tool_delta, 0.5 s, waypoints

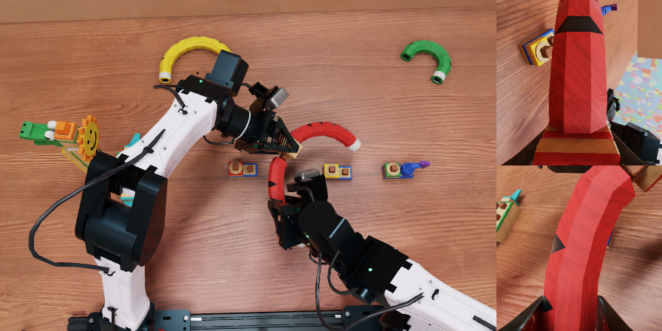R 48 774 201, -52 60 61, 85 40 34, 30. L 67 756 308, 82 52 -22, 48 -85 -21, 31. Camera 908, -1 94 34, 100 1 0

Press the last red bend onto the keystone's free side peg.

R503499500501501501470 L500500500500500500469
